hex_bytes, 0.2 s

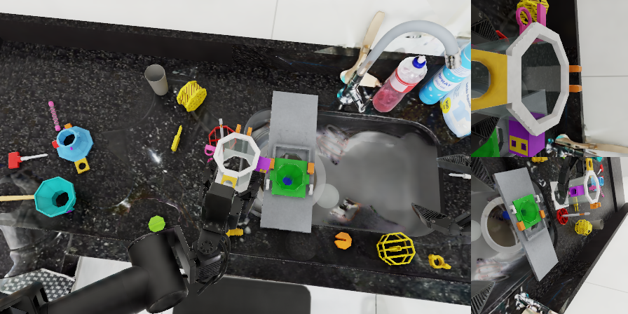R 360 676 167, -65 60 46, 57 -2 82, 102. L 4 784 237, 24 43 87, 96 1 -27, 78. Camera 884, 0 95 31, 100 0 0

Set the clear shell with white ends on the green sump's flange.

7F082D7517DA89883300080B9138238387EF7D966F
